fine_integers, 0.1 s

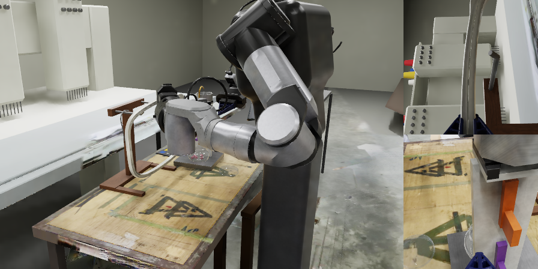R 272 -159 171, 1 95 -31, 100 -1 1, 0. L 301 159 274, 69 -72 0, 0 0 -100, 9. Camera -344 993 497, 49 -82 -30, -86 -52 0
27226,-15901,17122,-14411,-14317,-10574,0,30079,15876,27388,-7112,17732,-17770,937

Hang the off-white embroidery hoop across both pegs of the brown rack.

27248,-15886,17147,-14401,-14324,-10567,0,30096,15642,27506,-7077,17733,-17809,0
